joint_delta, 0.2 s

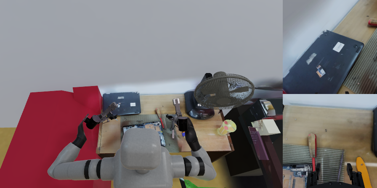R joints -2 32 -5 -128 90 68 -65, 416 -234 137, 62 7 -78, 9 -100 -2, 59. L joints -7 57 20 -115 -23 44 -24, 457 222 121, 61 -37 -70, -72 -64 -29, 62. Camera -131 5 1293, 54 -1 -84, -2 -100 -1

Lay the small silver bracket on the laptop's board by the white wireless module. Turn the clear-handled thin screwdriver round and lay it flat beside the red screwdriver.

R512535484497615473405494 L437531564530553450420494
